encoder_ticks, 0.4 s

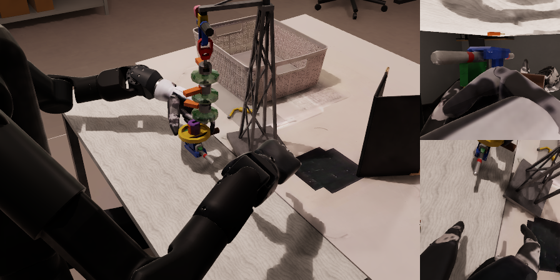R joints -31 -46 23 -1 -11 8 26, 477 -177 98, 7 59 -80, 92 27 27, 82, tips 6 73 173, 7 171 176, -12 101 122, -23 102 121, -37 101 123. L joints -36 25 -30 8 -10 7 -33, 428 14 89, -46 -89 -9, 89 -46 2, 72, tips 29 90 164, 30 181 167, 30 111 106, 50 114 101, 65 118 97. Camera 47 -779 683, 39 72 -58, 88 -48 -1
1692,1525,2314,2038,1918,2133,2344,82,6,73,173,7,171,176,-12,101,122,-23,102,121,-37,101,123,1642,2333,1706,2135,1939,2128,1673,72,29,90,164,30,181,167,30,111,106,50,114,101,65,118,97

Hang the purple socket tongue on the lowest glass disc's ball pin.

1642,1620,2306,2123,2039,2152,2400,80,6,74,173,7,171,176,-12,101,122,-23,102,121,-37,101,123,1642,2333,1706,2135,1939,2128,1673,56,29,90,164,30,181,167,30,111,106,50,114,101,65,118,97
